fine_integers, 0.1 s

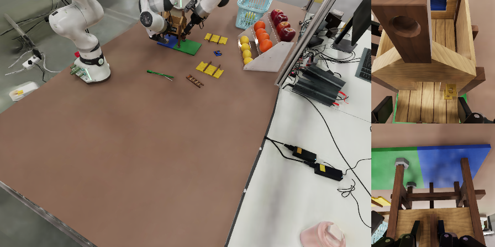R 216 -45 138, -8 83 -56, -100 -8 1, 26. L 286 21 109, -53 -8 -84, -10 99 -3, 87. Camera 861 -1141 862, -23 53 -82, 88 47 6
21571,-4461,13827,-17055,15798,9248,2575,28622,2053,10950,1194,-25707,719,8683

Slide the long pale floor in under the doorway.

21190,-4589,13627,-17152,15790,9251,2978,28792,2174,10866,1255,-25729,699,8940
